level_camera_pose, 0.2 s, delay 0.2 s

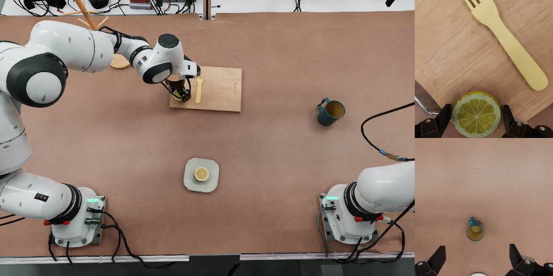R 579 553 634, -2 100 -6, 100 2 3, 88. L -130 1001 591, 1 100 -1, 72 -1 -70, 72. Camera 1029, 0 93 36, 100 0 0
R645638409498600494600502503088 L467750398501600499572499430072

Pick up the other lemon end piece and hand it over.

L467750398501600500572499430071
